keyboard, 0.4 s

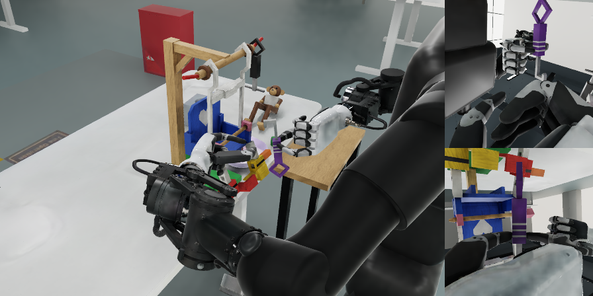R 127 487 761, -96 27 4, -6 -7 -100, 17, tips -4 111 202, -6 152 207, -16 119 142, -33 121 143, -50 129 144. L 53 444 687, 88 -13 46, -45 14 88, 33, tips 40 104 200, 44 161 203, 41 120 137, 59 124 134, 77 131 132. Camera 686, 1 55 84, 100 -1 0

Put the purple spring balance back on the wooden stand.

R> a1 r68 s30 i3 q13 j12 x17 L> d21 r15 w21 i3 e10 j15 z7
